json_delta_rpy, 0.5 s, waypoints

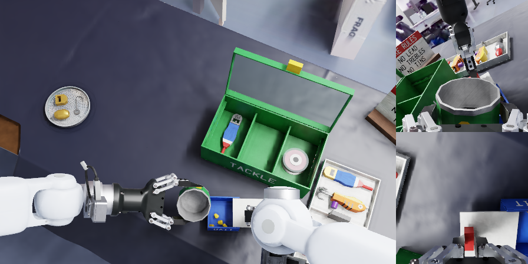R 411 -69 51, 24 9 -97, -36 93 -1, 12. L 369 71 94, 40 -87 -30, -84 -22 -49, 74. Camera 170 -13 1026, 35 15 -92, 38 -92 0

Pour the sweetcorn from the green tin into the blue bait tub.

{"right": {"position": {"x": 0.2, "y": -0.2, "z": 0.3}, "grip": 0.00}, "left": {"position": {"x": -14.2, "y": 11.7, "z": -45.2}, "rotation": {"roll": -11.7, "pitch": 26.9, "yaw": 2.8}, "grip": 0.68}}
